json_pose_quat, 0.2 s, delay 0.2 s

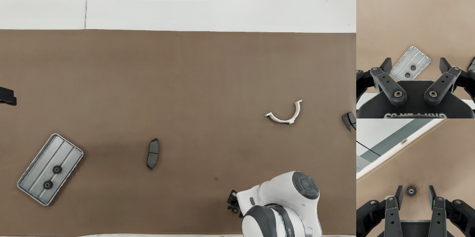R 238 -206 37, -38 26 -89, 59 81 -2, 46. L 561 456 321, 1 0 -100, 11 -99 0, 88. Camera 445 10 887, 14 -1 -99, 0 -100 1
{"right": {"position": [0.238, -0.206, 0.037], "rotation": [0.229, -0.305, -0.922, -0.064], "gripper": 0.046}, "left": {"position": [0.561, 0.456, 0.321], "rotation": [0.000, 0.998, 0.057, 0.006], "gripper": 0.088}}

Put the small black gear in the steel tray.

{"right": {"position": [0.232, -0.210, 0.036], "rotation": [0.219, -0.301, -0.926, -0.064]}}
